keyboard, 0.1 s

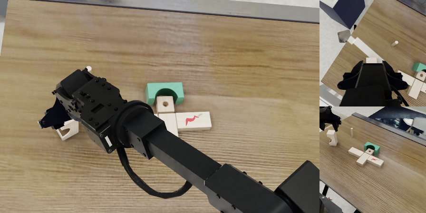R -32 621 272, -21 93 31, 84 1 54, 44. Camera 710, 14 90 42, 99 -15 0

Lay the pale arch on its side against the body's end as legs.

> r2
